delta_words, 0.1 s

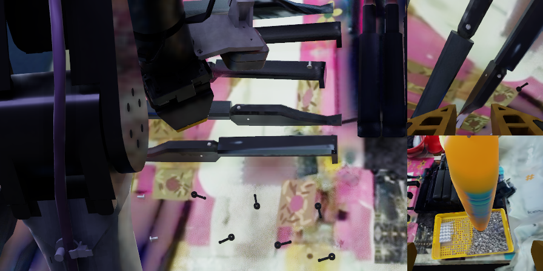R 254 402 271, 10 56 82, 99 1 -12, 93. L -140 647 494, -1 100 -5, 37 -5 -93, 24. Camera 714, -15 81 57, 98 18 0

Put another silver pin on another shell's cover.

R right 0 L left 35 up 13 near 9 tipaway 4 ccw 9 close 1
